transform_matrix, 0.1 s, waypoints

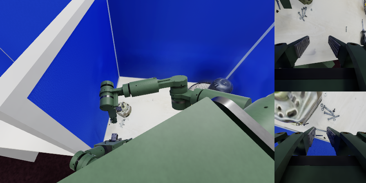R 469 -75 38, 1 5 -100, -96 27 0, 34. L 303 -77 79, 18 -50 -85, -54 -77 34, 56. Base. Head -30 55. Camera 106 -34 828, 50 -29 -82, -49 -87 1
right matrix: -0.272 -0.962 0.014 0.469 -0.961 0.272 0.049 -0.075 -0.051 0.000 -0.999 0.038; gripper: 0.034
left matrix: 0.825 -0.537 0.176 0.303 -0.397 -0.772 -0.496 -0.077 0.402 0.339 -0.850 0.079; gripper: 0.056
base: 0.000 0.000 0.000
head: -0.522 0.961

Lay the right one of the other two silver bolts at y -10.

right matrix: -0.272 -0.962 0.017 0.469 -0.961 0.273 0.051 -0.075 -0.054 -0.002 -0.999 0.055; gripper: 0.023
left matrix: 0.822 -0.538 0.187 0.303 -0.394 -0.774 -0.496 -0.077 0.411 0.334 -0.848 0.080
head: -0.508 0.957
